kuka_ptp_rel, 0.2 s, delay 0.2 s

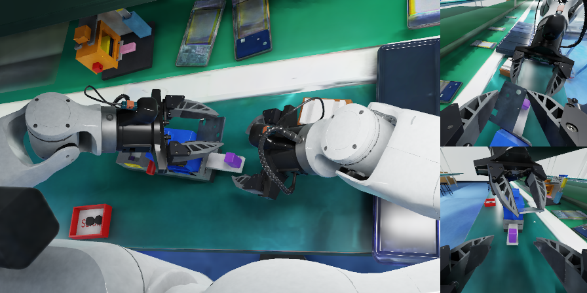R joints -44 -33 2 -113 44 -1 19, 291 37 80, 10 90 -42, 99 -11 0, 78. L joints 64 -12 -36 -125 -47 21 -26, 322 86 121, 24 -73 -64, -95 -32 0, 50. Camera 19 -339 817, 32 48 -82, 17 -88 -45

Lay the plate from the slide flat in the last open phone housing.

R: PTP_REL {A1 0.00, A2 0.06, A3 -0.01, A4 0.06, A5 0.00, A6 -0.11, A7 0.07}
R: GRIP(78.5)
L: GRIP(10.4)
